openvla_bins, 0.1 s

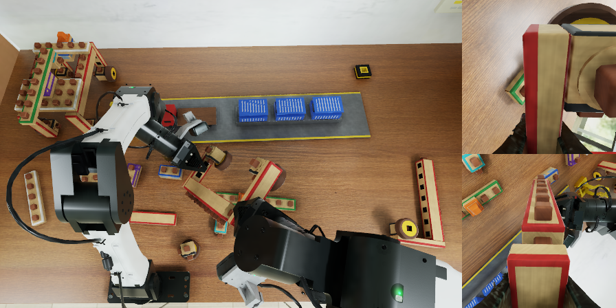R 25 102 474, -43 -16 89, -71 -54 -44, 31. L -77 33 712, 72 54 44, 44 13 -89, 15. Camera 785, -1 -36 -93

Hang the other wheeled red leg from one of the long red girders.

125 128 128 127 127 128 0 128 128 128 128 128 128 0
